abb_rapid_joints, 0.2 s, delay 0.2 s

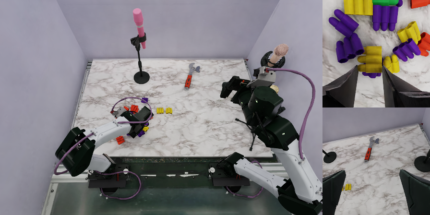R joints 33 45 73 -38 35 17, 242 -251 403, 99 -4 -15, -7 -98 -18, 87. L joints -43 79 44 -46 -29 -91, 214 179 52, 45 27 -85, 73 -66 17, 36. Camera -174 46 947, 51 -1 -86, -1 -100 0
T_ROB_R: MoveAbsJ [33.4,45.4,72.6,-38.3,35.1,17.4], vmax, fine, tool0;
T_ROB_R: g_MoveTo 87.0;
T_ROB_L: MoveAbsJ [-43.1,78.8,44.1,-45.9,-29.1,-91.0], vmax, fine, tool0;
T_ROB_L: g_MoveTo 35.9;

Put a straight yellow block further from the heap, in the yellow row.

T_ROB_L: MoveAbsJ [-43.3,75.1,49.1,-53.4,-29.0,-91.2], vmax, fine, tool0;
T_ROB_L: g_MoveTo 20.7;
